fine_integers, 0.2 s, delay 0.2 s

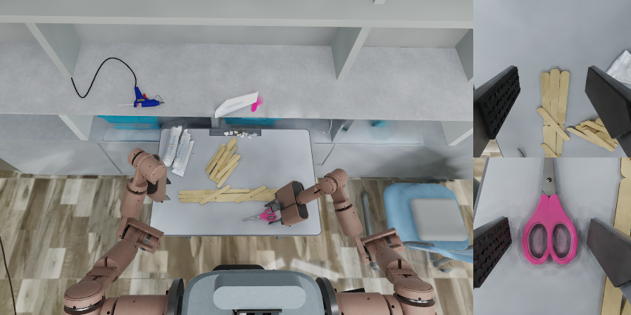R 358 -118 23, -7 50 -86, 99 15 0, 69. L 435 301 103, 0 -10 -99, 100 3 0, 59. Camera 27 51 1311, 42 -2 -91, -1 -100 2
35828,-11791,2286,-17571,-20538,-4788,6907,43495,30066,10265,21350,22000,-1109,5938

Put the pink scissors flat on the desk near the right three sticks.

35992,-13835,7274,-17575,-20548,-4786,7976,43496,30067,10265,21362,21989,-1108,6016
